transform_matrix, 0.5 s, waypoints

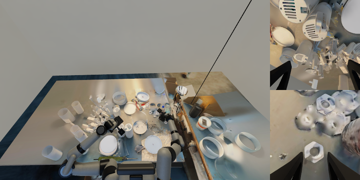R 586 -295 30, 36 34 -87, 69 -73 0, 38. L 364 175 317, 35 1 -94, -65 73 -23, 89. Camera -85 -7 1234, 69 1 -72, -1 -100 -2
right matrix: 0.629 0.686 0.364 0.586 0.594 -0.727 0.343 -0.295 0.500 0.001 -0.866 0.030; gripper: 0.038
left matrix: -0.680 -0.646 0.346 0.364 -0.686 0.727 0.009 0.175 -0.257 -0.232 -0.938 0.317; gripper: 0.089

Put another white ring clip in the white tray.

right matrix: 0.632 0.686 0.361 0.585 0.593 -0.728 0.344 -0.294 0.499 -0.003 -0.867 0.008; gripper: 0.037
